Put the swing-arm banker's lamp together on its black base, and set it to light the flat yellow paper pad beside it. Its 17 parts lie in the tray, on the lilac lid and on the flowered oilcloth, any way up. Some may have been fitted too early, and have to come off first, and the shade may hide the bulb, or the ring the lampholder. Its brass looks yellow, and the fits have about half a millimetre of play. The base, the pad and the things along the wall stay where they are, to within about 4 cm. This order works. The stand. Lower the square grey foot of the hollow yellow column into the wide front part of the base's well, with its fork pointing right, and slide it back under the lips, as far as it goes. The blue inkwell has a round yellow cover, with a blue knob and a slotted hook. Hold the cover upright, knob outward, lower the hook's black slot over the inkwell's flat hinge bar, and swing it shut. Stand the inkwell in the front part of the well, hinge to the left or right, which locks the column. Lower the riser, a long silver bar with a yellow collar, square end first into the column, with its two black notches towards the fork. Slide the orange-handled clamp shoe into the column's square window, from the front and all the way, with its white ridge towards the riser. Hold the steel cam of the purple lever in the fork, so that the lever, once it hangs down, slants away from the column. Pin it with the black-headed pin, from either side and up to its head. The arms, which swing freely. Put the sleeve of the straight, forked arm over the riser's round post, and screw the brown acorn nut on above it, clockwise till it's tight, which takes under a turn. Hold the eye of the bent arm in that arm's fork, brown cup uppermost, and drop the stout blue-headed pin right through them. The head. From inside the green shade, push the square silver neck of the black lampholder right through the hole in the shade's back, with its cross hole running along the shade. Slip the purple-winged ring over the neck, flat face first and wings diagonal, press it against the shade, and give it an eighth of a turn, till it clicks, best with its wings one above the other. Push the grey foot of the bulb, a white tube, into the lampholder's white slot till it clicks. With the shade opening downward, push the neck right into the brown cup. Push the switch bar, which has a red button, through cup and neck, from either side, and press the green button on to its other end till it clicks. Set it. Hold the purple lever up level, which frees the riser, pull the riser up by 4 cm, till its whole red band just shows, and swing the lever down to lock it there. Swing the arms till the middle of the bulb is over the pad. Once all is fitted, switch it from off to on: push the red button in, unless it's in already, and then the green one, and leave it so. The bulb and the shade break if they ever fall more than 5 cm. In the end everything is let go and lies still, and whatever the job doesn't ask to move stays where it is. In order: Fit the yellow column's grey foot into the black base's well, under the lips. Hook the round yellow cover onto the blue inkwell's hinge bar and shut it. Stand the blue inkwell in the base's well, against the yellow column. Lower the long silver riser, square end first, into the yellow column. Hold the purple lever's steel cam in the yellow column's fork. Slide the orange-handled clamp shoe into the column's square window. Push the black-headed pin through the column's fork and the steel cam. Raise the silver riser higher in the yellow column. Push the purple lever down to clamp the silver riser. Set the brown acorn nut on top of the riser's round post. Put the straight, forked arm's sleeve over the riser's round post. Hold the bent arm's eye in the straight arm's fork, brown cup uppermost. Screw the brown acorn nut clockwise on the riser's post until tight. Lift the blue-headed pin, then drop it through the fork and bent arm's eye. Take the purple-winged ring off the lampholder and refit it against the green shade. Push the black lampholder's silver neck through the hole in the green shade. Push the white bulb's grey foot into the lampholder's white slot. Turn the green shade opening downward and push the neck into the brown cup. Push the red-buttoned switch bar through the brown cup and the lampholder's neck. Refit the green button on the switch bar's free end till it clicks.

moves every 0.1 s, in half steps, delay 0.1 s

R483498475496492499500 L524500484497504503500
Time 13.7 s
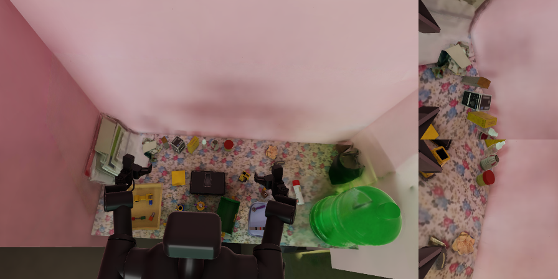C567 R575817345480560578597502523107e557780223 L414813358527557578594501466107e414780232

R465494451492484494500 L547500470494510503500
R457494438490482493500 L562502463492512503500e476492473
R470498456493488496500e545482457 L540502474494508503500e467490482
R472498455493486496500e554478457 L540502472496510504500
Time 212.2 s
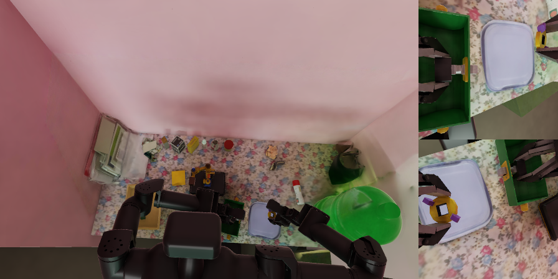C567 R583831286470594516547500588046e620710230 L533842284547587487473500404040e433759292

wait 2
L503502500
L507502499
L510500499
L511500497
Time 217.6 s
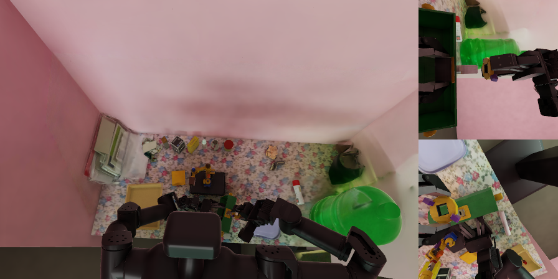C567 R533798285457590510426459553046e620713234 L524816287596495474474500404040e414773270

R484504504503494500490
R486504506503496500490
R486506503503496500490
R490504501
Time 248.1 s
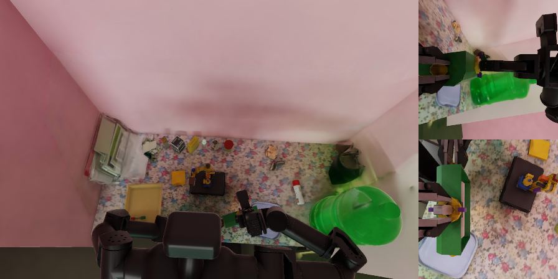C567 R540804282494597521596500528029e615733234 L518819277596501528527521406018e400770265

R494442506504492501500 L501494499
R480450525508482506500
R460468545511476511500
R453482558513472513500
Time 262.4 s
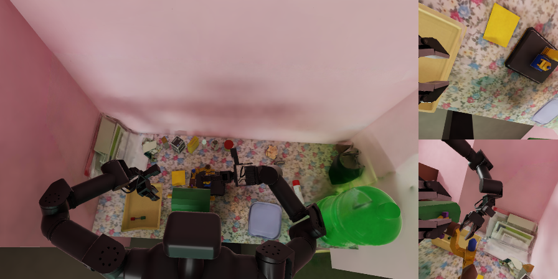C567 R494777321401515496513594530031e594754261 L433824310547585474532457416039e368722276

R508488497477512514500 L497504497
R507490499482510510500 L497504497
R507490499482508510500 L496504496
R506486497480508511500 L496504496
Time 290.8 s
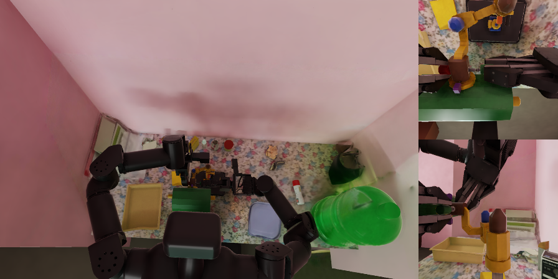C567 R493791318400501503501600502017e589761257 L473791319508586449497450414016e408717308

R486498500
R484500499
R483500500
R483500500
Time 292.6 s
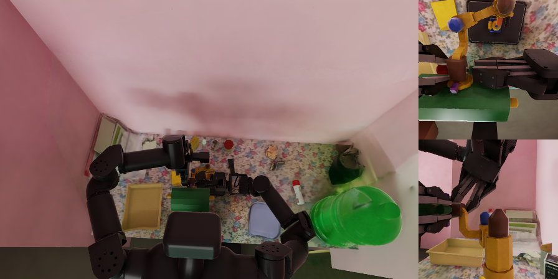C567 R488791318400500503500600502017e587763258 L473791319508586450498450413023e408717308

R493500499 L507500496
R489500500 L503502497
R486500500
R487500499 Le501488501
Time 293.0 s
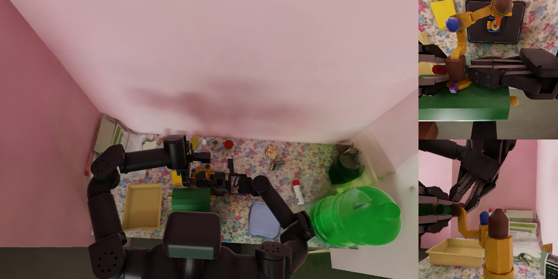C567 R487791318400501503501600502017e587763258 L474791319507586450498450413023e409717309

R490500499 Le501488501
R490500499
R492500497 L503498497
R492500497 L503500497
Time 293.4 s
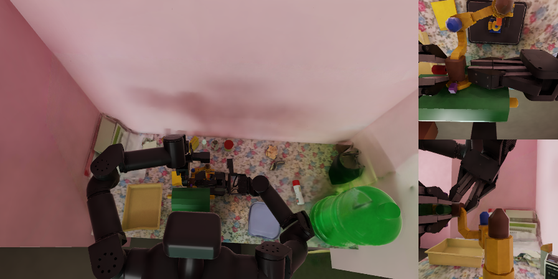C567 R487791319400501503501600502017e586763258 L474791319507586450499450413023e409715309

R492500497 L504500496
R493500499 L504500496
R493500499 L504500496
R492500497 L504500496
R499498496 L500500497
R504498496 L496500501500500500500
R504498496 L494492506
R503500497 L490484510
L482464524
L475448534
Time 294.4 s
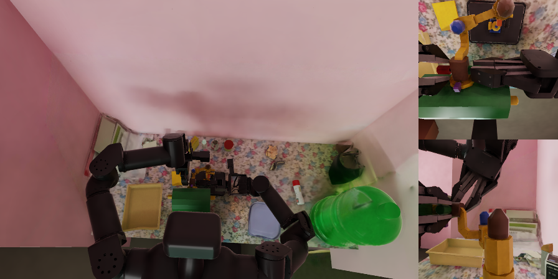C567 R487791318400500503500600502017e587763258 L473788320507586450498450414023e408713309

L469440542
L479462530
R499500501501502499490 L470462510504498493500
R497500503500504500490 L459454493503500486500
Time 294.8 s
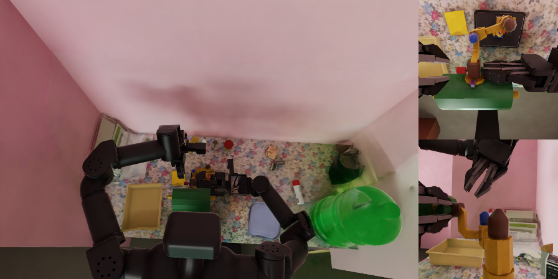C567 R487791318400501503501600503017e587763257 L468778325509586450497450413023e403706307

R494500503500506500490 L452444494504500484500
R492500506500510500490 L453452479506500480500
R490500507500512500490 L452458466506502477500
R489500506500512500490 L448462459504502476500
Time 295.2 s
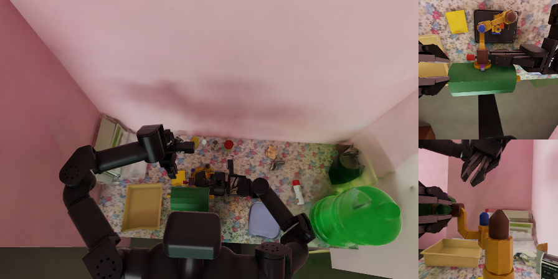C567 R486791319400501509501600503017e587764254 L459768321520586453489454412023e389704300

R486500511500520500490 L467478476503500486500
R480500517500526500490 L486494494
R477502517499528501490
R479502518499528501490
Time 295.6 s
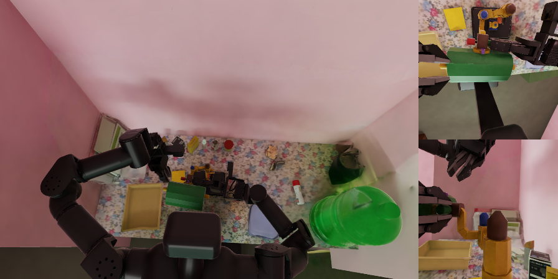C567 R483791322403501523502600503017e586767248 L455765318525585454485456411023e381704294

R480502520499528501490
R483500523499530499490
R484502524499530499490
R486502523499528501490
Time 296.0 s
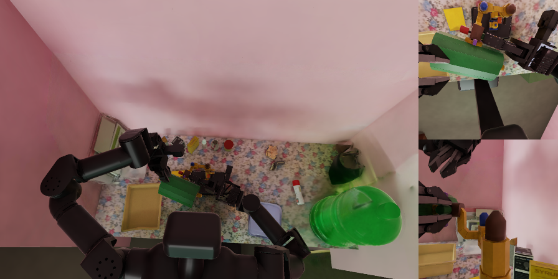C567 R479791327409501542502600502017e582771240 L455765318525585454486456411023e381704293

R487502524499528501490
R489502525499530501490
R490502527499530501490
R492502525499528501490
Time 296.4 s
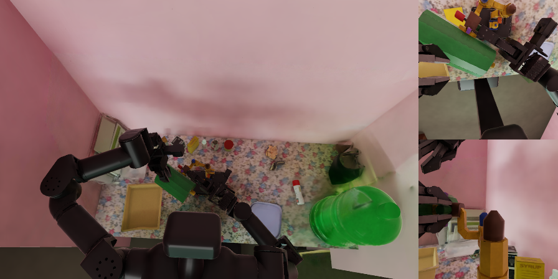C567 R476791332421500562502600502017e573776233 L455765318525585454486456411023e381704293

R493502527497528500490
R493502527497528500490
R496502524499528501490
R497504520499524501490
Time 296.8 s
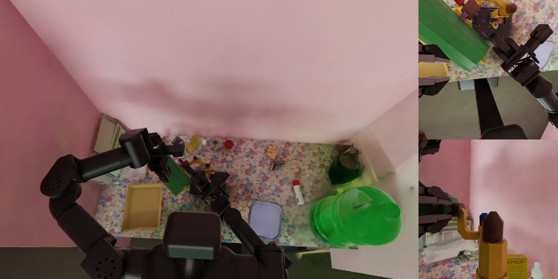C567 R475790337433501574503600502017e565779229 L455765318525585454486456411023e381704293

R497504517499518501490e476506501
R500504517499516499490e486504509
R500504517499514499490
R500504514500512500490
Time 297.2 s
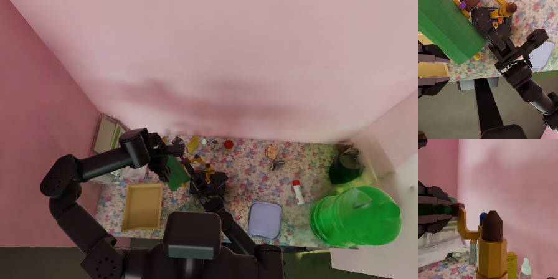C567 R475790341443500582503600501017e559781228 L455765318525585454486456411023e381704293

R501504513500512500490
R501504510497512500490
R501504507497506500490e501500513
R500504503e511498514
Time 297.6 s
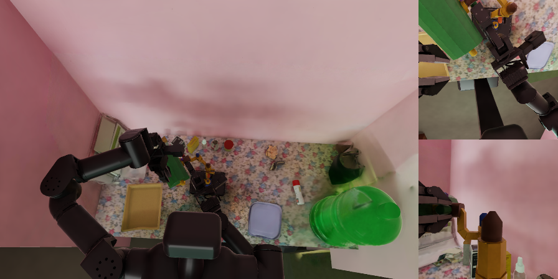C567 R475790343450501586502600501017e555781228 L455765318525585454486456411023e381704293

R503502503
R503502503
R503502503
R503502503
R503502503
R503502503
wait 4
R501502499500502500516
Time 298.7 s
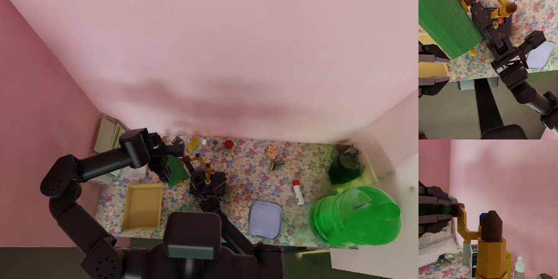C567 R475791343450501586503600501017e556781229 L455765318525585454486456411023e381704293

R501502499500502500516
R499502499500500500514
R493496496e507500507
R500494483e518498499 L494484489499500490537
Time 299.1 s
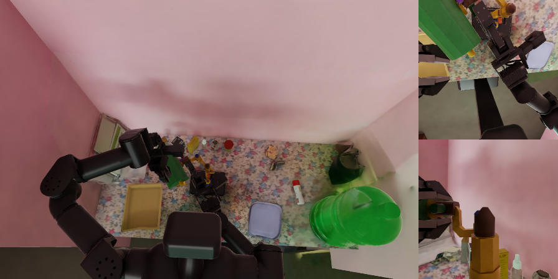C567 R476792343451502587503600500032e557781229 L455765318525585454486456411023e380704293

R506492472 L490468476494500480537
R518492453 L487462473496498476527
R528494441 L487462473496498476509
R541490439499488501528 L490478484497500486500
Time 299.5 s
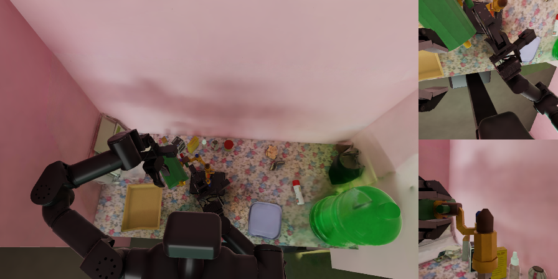C567 R481791336451501587503600500032e565779225 L453759312538578451479456413059e374704287

R548482446501478501528 L494492497
R549478459503478500519
R547478459501478499505
R545474457501474501500
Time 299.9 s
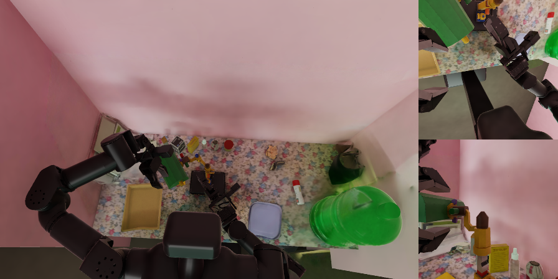C567 R490789328440502580503600500059e579773221 L453758311540577450478455413059e372705284

R545476463501476501500
R527484476503486500500
R518488479503488500500
R516486473500486503500
